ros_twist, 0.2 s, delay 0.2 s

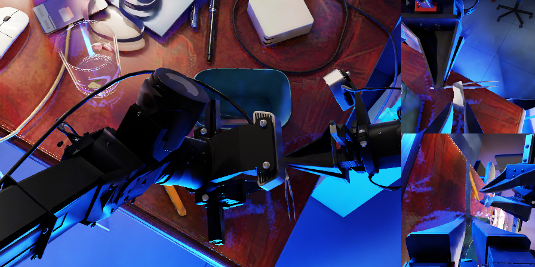R 362 -144 72, -2 88 -47, -1 47 88, 7. L 335 -102 83, 2 -82 -58, -100 -3 0, 12. Camera 159 -5 689, 36 -3 -93, 1 -100 4

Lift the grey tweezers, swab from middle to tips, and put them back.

right_twist: {linear: {x: 0.000, y: 0.002, z: -0.002}, angular: {x: -0.01, y: 0.01, z: 0.00}}
right_gripper: {position: 0.002}
left_twist: {linear: {x: 0.000, y: 0.000, z: 0.000}, angular: {x: 0.00, y: 0.02, z: 0.01}}
left_gripper: {position: 0.007}
